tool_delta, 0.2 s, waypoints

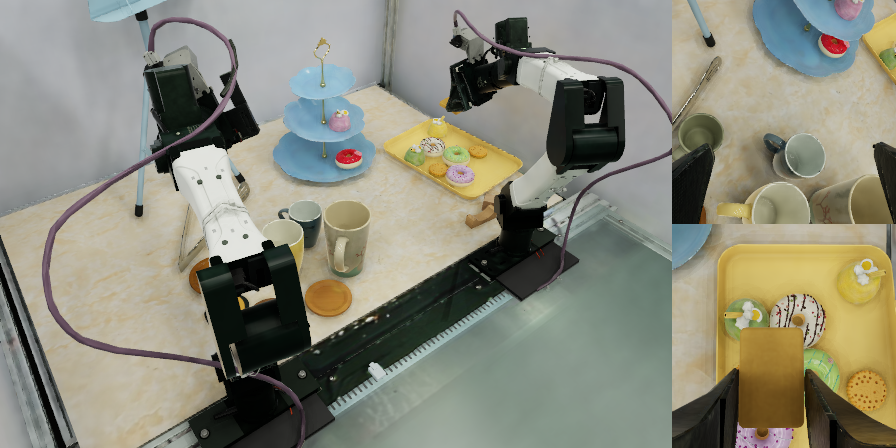R 273 603 1104, -52 52 67, 77 -5 63, 35. L -181 477 774, 8 29 95, 91 -40 5, 89. Camera 797, 0 66 75, 100 0 0

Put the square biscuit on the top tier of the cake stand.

R525471509500500501494 L500500500500500500500
